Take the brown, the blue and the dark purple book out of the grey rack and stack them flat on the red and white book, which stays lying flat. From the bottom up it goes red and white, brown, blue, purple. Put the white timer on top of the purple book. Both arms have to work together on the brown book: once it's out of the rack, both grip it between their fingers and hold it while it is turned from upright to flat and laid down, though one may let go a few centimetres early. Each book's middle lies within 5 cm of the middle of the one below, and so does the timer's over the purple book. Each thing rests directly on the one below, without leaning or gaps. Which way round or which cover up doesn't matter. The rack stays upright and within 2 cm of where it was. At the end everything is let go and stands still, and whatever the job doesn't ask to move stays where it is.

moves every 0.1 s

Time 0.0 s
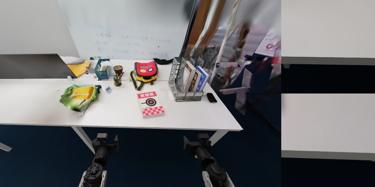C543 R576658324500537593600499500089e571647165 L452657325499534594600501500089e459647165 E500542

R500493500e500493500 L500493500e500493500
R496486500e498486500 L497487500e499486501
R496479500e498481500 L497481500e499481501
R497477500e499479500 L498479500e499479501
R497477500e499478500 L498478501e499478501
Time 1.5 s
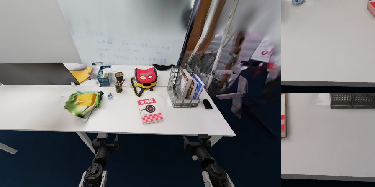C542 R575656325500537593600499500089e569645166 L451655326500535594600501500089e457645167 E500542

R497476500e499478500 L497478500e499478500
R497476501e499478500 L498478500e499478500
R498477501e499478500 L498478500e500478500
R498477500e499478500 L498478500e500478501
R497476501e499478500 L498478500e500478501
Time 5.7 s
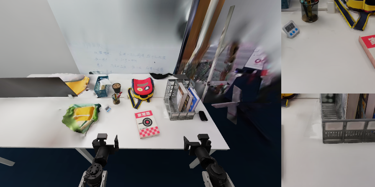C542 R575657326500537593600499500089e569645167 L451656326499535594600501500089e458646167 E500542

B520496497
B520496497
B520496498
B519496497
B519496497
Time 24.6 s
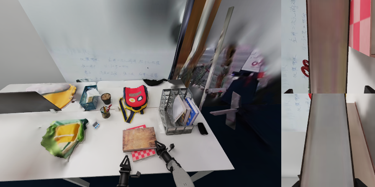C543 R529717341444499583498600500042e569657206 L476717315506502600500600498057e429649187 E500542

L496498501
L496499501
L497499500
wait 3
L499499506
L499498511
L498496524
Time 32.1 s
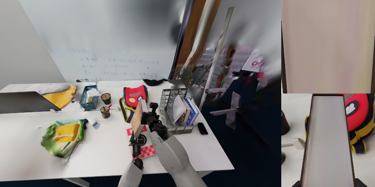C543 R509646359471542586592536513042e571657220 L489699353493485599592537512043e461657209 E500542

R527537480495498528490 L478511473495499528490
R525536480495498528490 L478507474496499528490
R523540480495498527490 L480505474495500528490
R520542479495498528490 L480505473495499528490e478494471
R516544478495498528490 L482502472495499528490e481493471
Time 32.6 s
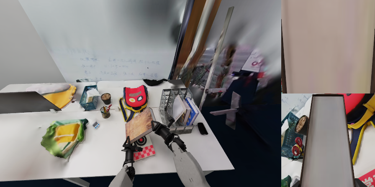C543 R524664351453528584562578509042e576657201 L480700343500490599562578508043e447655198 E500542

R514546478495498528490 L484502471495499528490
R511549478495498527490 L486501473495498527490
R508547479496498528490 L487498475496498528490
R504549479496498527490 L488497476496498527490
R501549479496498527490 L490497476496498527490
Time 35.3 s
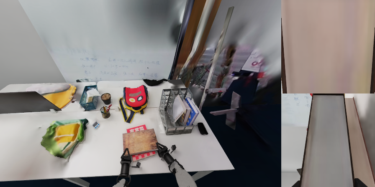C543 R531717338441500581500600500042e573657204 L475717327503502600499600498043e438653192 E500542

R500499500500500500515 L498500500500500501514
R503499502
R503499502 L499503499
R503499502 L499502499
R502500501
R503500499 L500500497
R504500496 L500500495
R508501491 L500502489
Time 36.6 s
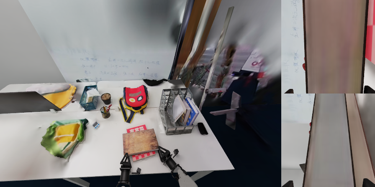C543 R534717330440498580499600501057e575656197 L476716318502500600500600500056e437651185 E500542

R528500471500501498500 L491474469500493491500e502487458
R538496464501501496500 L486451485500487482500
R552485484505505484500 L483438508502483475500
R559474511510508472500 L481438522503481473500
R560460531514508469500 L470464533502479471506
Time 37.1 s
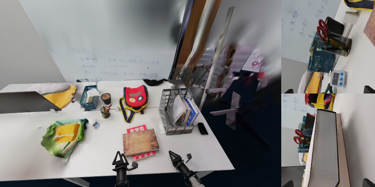C543 R553714322446507584521598505057e585653184 L466695315480502598529596504057e441647170 E500542

R558453536515508470500 L465485538502479470506
R557459533513508469500e523496504 L460505544502478469509
R556461531513508469500e522496507 L459511548503478469507
R555461532513508470500 L458514551503478469509
R555459534513508469500 L459513552503478469506
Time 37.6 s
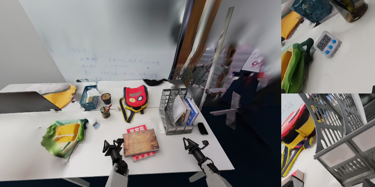C543 R583695339465512593571568518057e597651187 L443696335448519583568567528070e464654186 E500542

R556458534513508469496 L460512552503478470508
R557457535513508469500 L460513553503478469506e521503573
R549462539513508469500 L458515555503477467509e511499581
R540466543513507469500 L452516559503475465506e506494590
R523478538510505477500 L445515561503473464508e502487598
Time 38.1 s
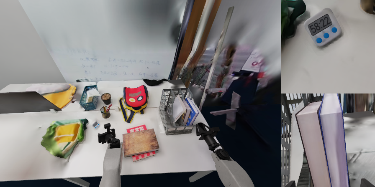C543 R610676360487503599599510513053e609649199 L423705357437546563578528557083e474656218 E500542

R505490530506503485500e498502528 L444517564503472461506e496480607
R498497516503501494500e494503515 L454514557503476466505e492479594
R496500505 L463511551503480470500e488478582
R497501500 L475506539502486478500e490482560
L486501526502491487500e493487538
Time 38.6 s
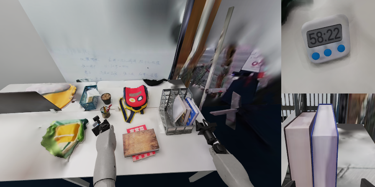C543 R611674366489500599599499511053e609650206 L409710373443566549566501575088e472651244 E500542

L495496513501497496500
L498498501
L500504496
L501505496
L500502498
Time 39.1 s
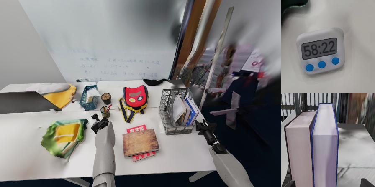C543 R611675366489500599599500511053e609650206 L407709376444566549564498576088e471650248 E500542

hold
hold
R499500506
R498501512
R495501525
R492498536500499501500
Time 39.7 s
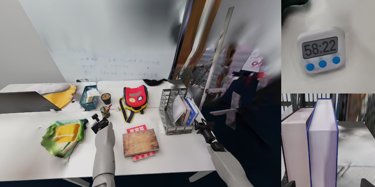C543 R611677369489501599599500511053e608650209 L407709375443566549564499576088e471650248 E500542

R492496539
R494494537
R497495526
R497497517
R498498508
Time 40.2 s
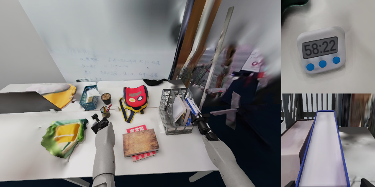C543 R609675384488500599599501512053e605650224 L407709375443567549564499576088e471650248 E500542

R499501503
R498500500499500500460
R498500500499500500460
R498500500500500500463
R500500500500501499473
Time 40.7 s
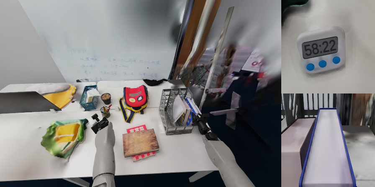C543 R608676384488501599599501512028e605650225 L407709375443567549564499576088e471650248 E500542

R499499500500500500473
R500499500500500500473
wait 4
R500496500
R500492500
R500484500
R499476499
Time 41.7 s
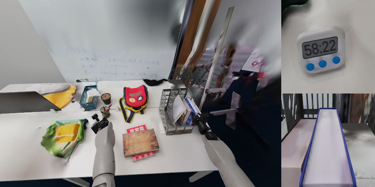C543 R607675384489504599599502511028e605650224 L407709375443567549564499576088e471650248 E500542

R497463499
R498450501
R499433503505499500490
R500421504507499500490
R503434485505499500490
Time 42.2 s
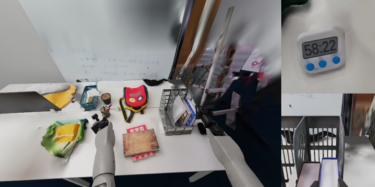C543 R606650384488501599599502512008e609649220 L407709375443567549564499576088e471650248 E500542

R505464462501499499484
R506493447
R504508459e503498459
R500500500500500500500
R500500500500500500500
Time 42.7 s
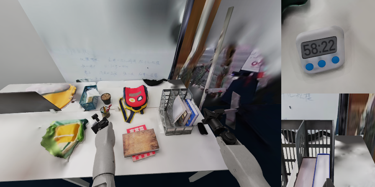C543 R610646370489502599599501511000e613648207 L407709375443566549565499576088e471650248 E500542

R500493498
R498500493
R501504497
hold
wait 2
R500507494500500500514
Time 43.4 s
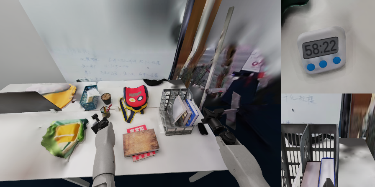C543 R609645369488501599599501512000e613648207 L407709375443566549565499576088e471650248 E500542

R499513489500501500512
R499534480500501499536
R499549475500501499527
R499562480498502500526
R497565488498501500513
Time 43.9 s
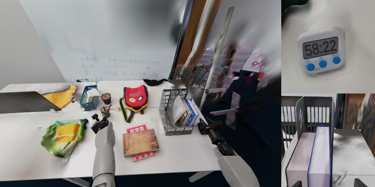C543 R610665360490501600600499510045e610649199 L407709375443566549565499576088e471650248 E500542

R496547496499500501509
R500526501
R500505504
R501497504
R500496503
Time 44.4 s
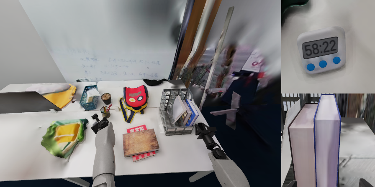C543 R609678359490503599600501510051e606650200 L407709375443566549565499576088e471650248 E500542

R500496502
R499495502
R499495502
R500497501
R500498501
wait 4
R499498506
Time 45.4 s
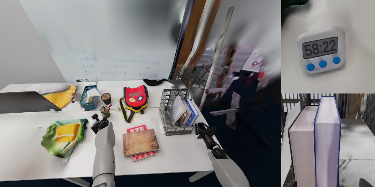C543 R609677360490502600600500510051e606651201 L407709375443566549565499576088e471650248 E500542

R498497513
R498495528
R497496538500500501500
R495496540
R495494538
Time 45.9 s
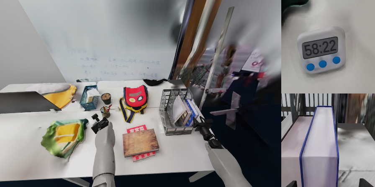C543 R609675373490501600600500510051e605651212 L407709375443566549565499576088e471650248 E500542

R496498526
R498500517
R499500508
R499503501
R498503499499500500460
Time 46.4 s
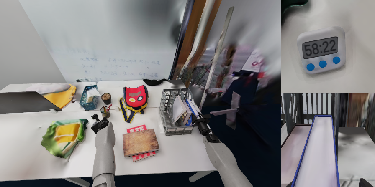C543 R608673381490500600600500510051e604651220 L407709375443566549565499576088e471650248 E500542

R498504499499500500460
R499503499499501501464
R500503499499501501472
R500503499499501500472
R502502499499501500472
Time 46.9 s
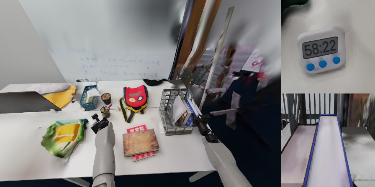C543 R607673381490500599599501510029e603652220 L407709375443566549565499576088e471650248 E500542

R502502500
R501502500
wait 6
R501498499
R501495499
R501486499
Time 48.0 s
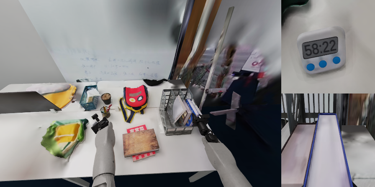C543 R607674381491502600600501509028e603652220 L407709375443566549565499576088e471650248 E500542

R500478499
R498468499
R498457500503498500490
R500445502505498499490
R501435504506499500490
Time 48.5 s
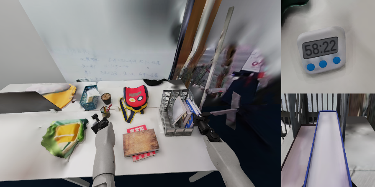C543 R606667379491510599600502509028e605651217 L407709375443566549565499576088e471650248 E500542

R501430505508499500490
R500435504508499500490
R499451503506498500490
R499461503506498500490
R499470503506499500490
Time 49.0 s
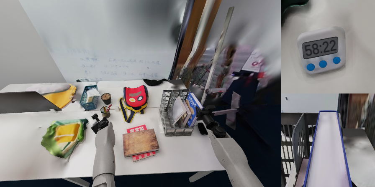C543 R606652380491508599600501509028e608650217 L407709375443566549565499576088e471650248 E500542

R499474503506499500490
R499475503506499500490
R499475503506499500490
R499475503506499500490
R498475503506498500490
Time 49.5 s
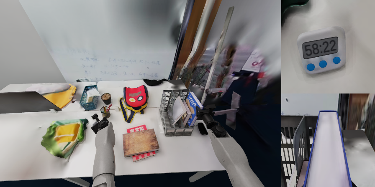C543 R606650380491507599600501509028e608650217 L407709375443566549565499576088e471650248 E500542

R500479503505499500490
R501487502503500500490
R500494500
R498498500
R499499500
hold
R500499491
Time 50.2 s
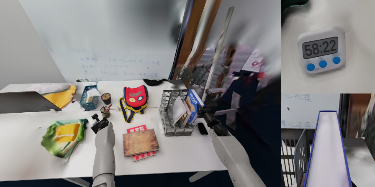C543 R606646380491503600600501509028e609650217 L407709375443566549565499576088e471650248 E500542

R500499483
R503501466
R503504472
R503504465
R502504475
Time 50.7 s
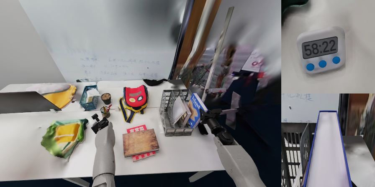C543 R607645367491503600600501509028e610649205 L407709375443566549565499576088e471650248 E500542

R503499465
R504501473
R504501463
R502504471
R502502463
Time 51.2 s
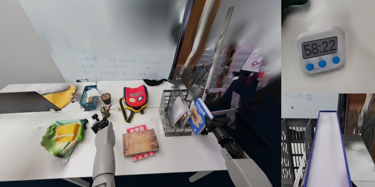C543 R608644353491502600600501509028e611647190 L407709375443566549565499576088e471650248 E500542

R502503471
R503501463
R502502471
R500502463500499499490
R498505470e492491471
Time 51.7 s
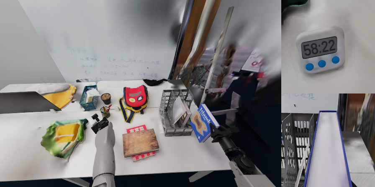C543 R609644338489502599599500511028e611642175 L407709375443566549565499576088e471650248 E500542

R497504462501499499490e489488463
R498505470
R476509471504496493490
R455518471507493486490
R440520477511490482490
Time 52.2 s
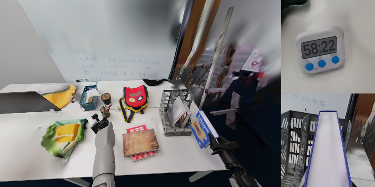C543 R597646324482494598597483517028e608638163 L407709375443566549565499576088e471650248 E500542

R435525484510489482490
R439525491511490481490
R443523494513491481490
R445522496514492481490
R441524496514491481490
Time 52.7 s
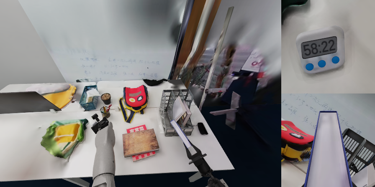C543 R563660318456485589578445529028e602642165 L407709375443566549565499576088e471650248 E500542

R440526495513490482490
R441526496513490482490
R443525498514491481490
R443525500515491480490
R442525501515490480490
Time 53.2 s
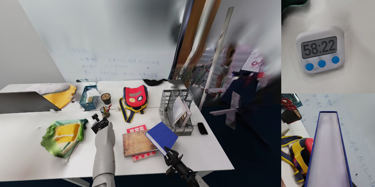C543 R531675313431487571543413525028e595648175 L407709375443566549565499576088e471650248 E500542

R443526502515490480490
R444525504516490479490e502510538
R444524506517490479490e502509542
R453527508515491482490
R464531510513493485490
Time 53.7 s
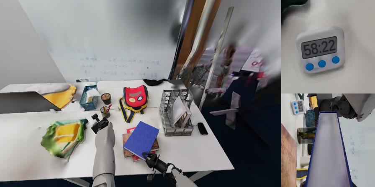C543 R502692311413502550502400507028e593653192 L407709375443566549565499576088e471650248 E500542

R485535512508499493490
R495534509504502499490
R499529506502503502490
R498526502502502502490
R498513503502502502490
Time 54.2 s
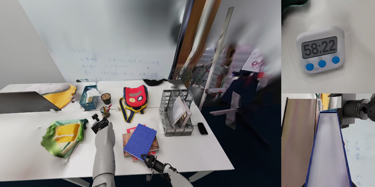C543 R501707313413502549498400502028e591655201 L407709375443566549565499576088e471650248 E500542

R498510504
R498508501
R499507499
R499506498
R499506498
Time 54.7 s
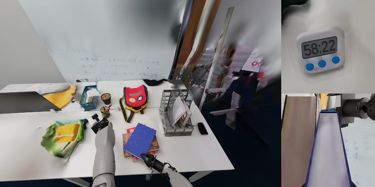C543 R500708315413501549499400501028e590655202 L407709375443566549565499576088e471650248 E500542

R499506498
R500504498
R500503498
R500502498
hold
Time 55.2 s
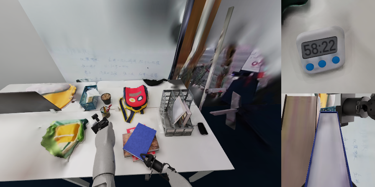C543 R500708315413501550500400500028e589655202 L407709375443566549565499576088e471650248 E500542

hold
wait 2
R501501499500500500525
R500501500500500500525
R500500499500500500522
R500498500
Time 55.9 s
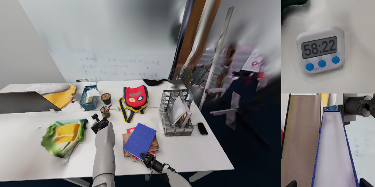C543 R500709315414501551499400501051e589655202 L407709375443566549565499576088e471650248 E500542

R499498500
R499498500
R500497501
R503498499
R505499497
R513500492
R519501488
R530502483
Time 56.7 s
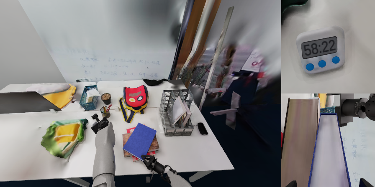C543 R502708312414500550500400500051e591655200 L407709375443566549565499576088e471650248 E500542

R537502480
R549501487494505504500
R559501497488510509500
R562502512482516515500
R559503521478520518500
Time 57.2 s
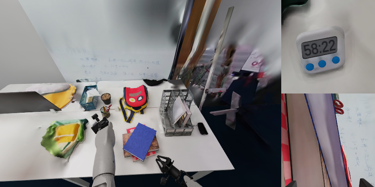C543 R532709313424499565516403518051e599651190 L407709375443566549565499576088e471650248 E500542

R558502527478521519500e493498487
R551501526478521520500e492499490
R552501526478520520500
R556499528478521520500
R557499529479521519500
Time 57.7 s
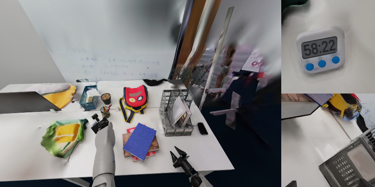C543 R562711328454511588559430539051e595651186 L407709375443566549565499576088e471650248 E500542

R555498529479521519500
R555499529479521519500
R555498531479521519500
R555497533479521520500
R555493536480522520500
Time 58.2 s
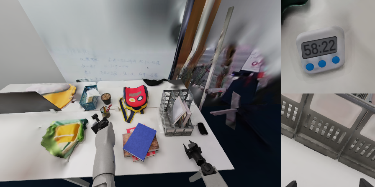C543 R590714340480536591589467532051e591653190 L407709375443566549565499576088e471650248 E500542

R541500540481521518500
R525508542481519517500
R507510536487513514500
R495508528493508510500
R496505514497504505500
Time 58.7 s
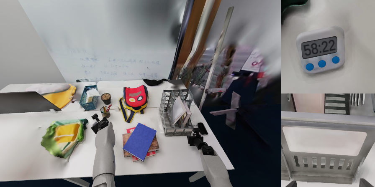C543 R603717357494557582600498509051e583656210 L407709375443566549565499576088e471650248 E500542

R497504503
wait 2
R502499500
R502499500
hold
R501499501
R500499502
R500499505
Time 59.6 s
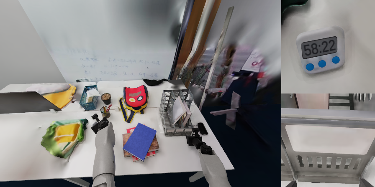C543 R602718358494558581600500508051e582657211 L407709375443566549565499576088e471650248 E500542

R500499507
R499497510
R499496511
R499497508
R499498508
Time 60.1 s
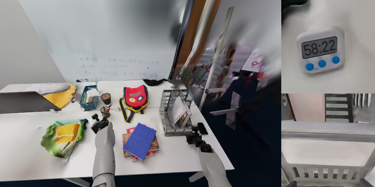C543 R602719360494558581600500507051e582656214 L407709375443566549565499576088e471650248 E500542

R499498508
R500497508
R499496508
R500500500
R500500500
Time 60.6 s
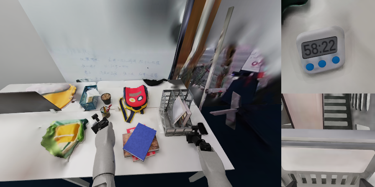C543 R603719362495558581600500507051e582656216 L407709375443566549565499576088e471650248 E500542

hold
R499498500
R499499499
R499498500
R500498501
R500498502
R501498506500498500500
R502499508500497500500
R503499510500496500500
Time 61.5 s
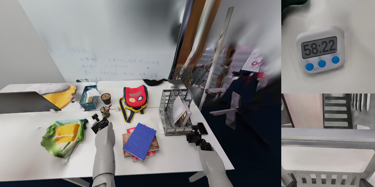C543 R603719364493557582600500509051e583656218 L407709375443566549565499576088e471650248 E500542

R502498510499496500500
R501498508499497500500
R501499506
R500499504
R498499502
